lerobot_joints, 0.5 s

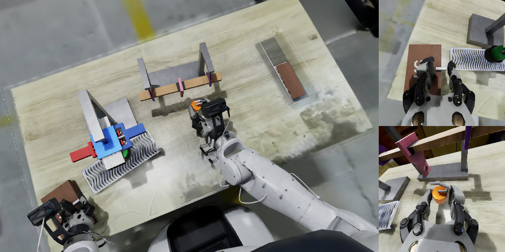R joints 93 68 -119 -92 -53 19 -6, 487 -158 53, 97 13 -22, 8 -96 -25, 41. L joints -73 46 113 -123 41 45 -13, 359 280 72, 80 8 -60, 19 -97 13, 31. Camera 219 -15 908, 24 -11 -96, -40 -91 0
{"right_j1.pos": 92.8, "right_j2.pos": 68.3, "right_j3.pos": -118.7, "right_j4.pos": -91.7, "right_j5.pos": -53.5, "right_j6.pos": 18.8, "right_j7.pos": -6.4, "right_grip.pos": 34, "left_j1.pos": -72.8, "left_j2.pos": 46.1, "left_j3.pos": 112.6, "left_j4.pos": -123.3, "left_j5.pos": 41.2, "left_j6.pos": 44.6, "left_j7.pos": -13.0, "left_grip.pos": 26}

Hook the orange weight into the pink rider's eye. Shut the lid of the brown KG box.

{"right_j1.pos": 98.3, "right_j2.pos": 70.5, "right_j3.pos": -119.4, "right_j4.pos": -86.0, "right_j5.pos": -53.3, "right_j6.pos": 16.6, "right_j7.pos": -5.9, "right_grip.pos": 0, "left_j1.pos": -76.1, "left_j2.pos": 50.6, "left_j3.pos": 116.3, "left_j4.pos": -121.2, "left_j5.pos": 53.8, "left_j6.pos": 47.8, "left_j7.pos": -20.8, "left_grip.pos": 0}
